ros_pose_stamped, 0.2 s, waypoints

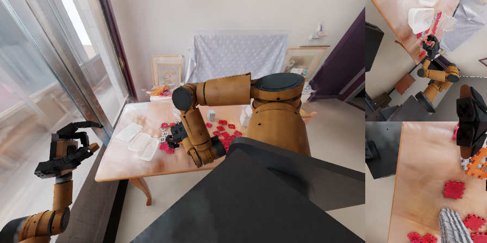R 503 -338 40, -9 -4 -99, -56 83 2, 51, tips -93 -73 150, -112 -134 148, -79 -142 151, -38 -90 41, -19 -109 34. L 523 40 329, -39 -92 2, 92 -39 10, 69, tips -93 70 152, -117 143 154, -92 160 151, -37 91 42, -18 109 35. Base. Head -38 42. Camera 79 -39 686, 59 -46 -66, -61 -79 0
right_pose: {position: {x: 0.5033, y: -0.3379, z: 0.0399}, orientation: {x: 0.292, y: -0.955, z: 0.007, w: 0.051}}
right_gripper: {position: 0.0507}
right_thumb: {thumb_x: -0.0931, thumb_y: -0.0726, thumb_z: 0.1500}
right_index: {index_x: -0.1123, index_y: -0.1337, index_z: 0.1483}
right_middle: {middle_x: -0.0789, middle_y: -0.1421, middle_z: 0.1506}
right_ring: {ring_x: -0.0378, ring_y: -0.0905, ring_z: 0.0413}
right_little: {little_x: -0.0190, little_y: -0.1089, little_z: 0.0342}
left_pose: {position: {x: 0.5230, y: 0.0402, z: 0.3289}, orientation: {x: 0.601, y: 0.358, z: -0.576, w: 0.423}}
left_gripper: {position: 0.0691}
left_thumb: {thumb_x: -0.0935, thumb_y: 0.0703, thumb_z: 0.1521}
left_index: {index_x: -0.1172, index_y: 0.1428, index_z: 0.1540}
left_middle: {middle_x: -0.0919, middle_y: 0.1601, middle_z: 0.1512}
left_ring: {ring_x: -0.0374, ring_y: 0.0908, ring_z: 0.0415}
left_little: {little_x: -0.0184, little_y: 0.1091, little_z: 0.0349}
base: {forward: 0.0000, left: 0.0000, turn_left: 0.000}
head: {pan: -0.663, tilt: 0.733}

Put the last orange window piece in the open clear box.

right_pose: {position: {x: 0.5093, y: -0.3339, z: 0.0471}, orientation: {x: 0.292, y: -0.955, z: 0.006, w: 0.051}}
right_gripper: {position: 0.0492}
right_index: {index_x: -0.1125, index_y: -0.1337, index_z: 0.1477}
right_ring: {ring_x: -0.0377, ring_y: -0.0907, ring_z: 0.0421}
right_little: {little_x: -0.0190, little_y: -0.1089, little_z: 0.0344}
left_pose: {position: {x: 0.5229, y: 0.0401, z: 0.3286}, orientation: {x: 0.601, y: 0.358, z: -0.576, w: 0.423}}
left_gripper: {position: 0.0680}
left_thumb: {thumb_x: -0.0933, thumb_y: 0.0704, thumb_z: 0.1520}
left_index: {index_x: -0.1176, index_y: 0.1432, index_z: 0.1540}
left_middle: {middle_x: -0.0920, middle_y: 0.1602, middle_z: 0.1510}
left_ring: {ring_x: -0.0373, ring_y: 0.0909, ring_z: 0.0418}
left_little: {little_x: -0.0184, little_y: 0.1092, little_z: 0.0352}
head: {pan: -0.661, tilt: 0.733}
